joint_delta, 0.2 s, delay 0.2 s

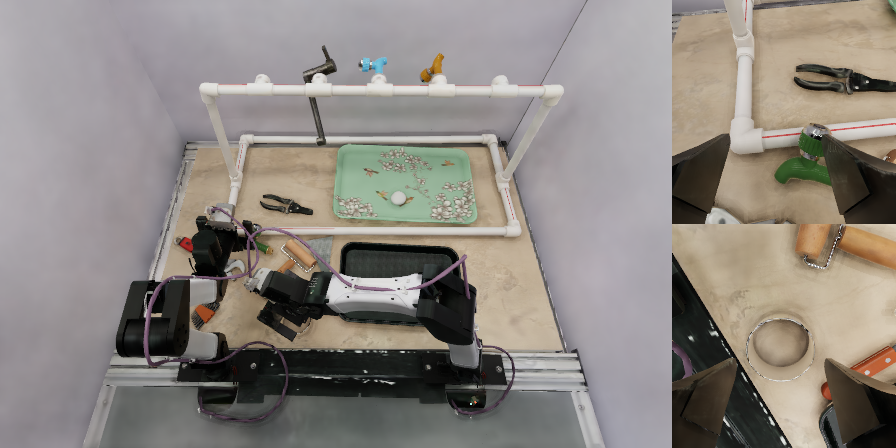R joints 76 110 80 -31 5 10, 118 120 76, 20 45 -87, 90 -43 -1, 87. L joints 2 81 16 51 6 4, 366 302 97, 97 -7 -25, -8 -100 -4, 90. Camera -164 -8 998, 51 2 -86, 1 -100 -2

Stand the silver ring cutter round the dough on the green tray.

R500501495501504503501
